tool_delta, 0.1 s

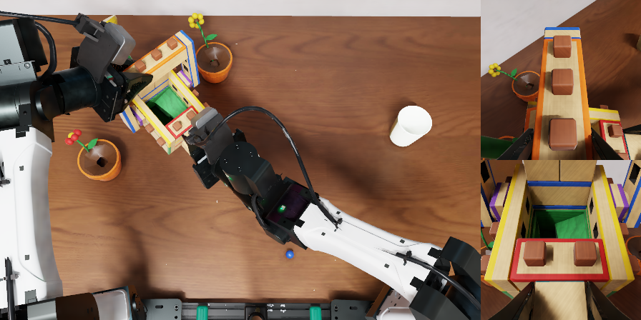R -83 671 291, -64 33 70, 74 1 67, 32. L -162 560 350, 64 53 56, 67 -2 -74, 31. Camera 901, 0 94 34, 100 0 0

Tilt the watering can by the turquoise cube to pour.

R480500498498496499499 L515515488500503502469
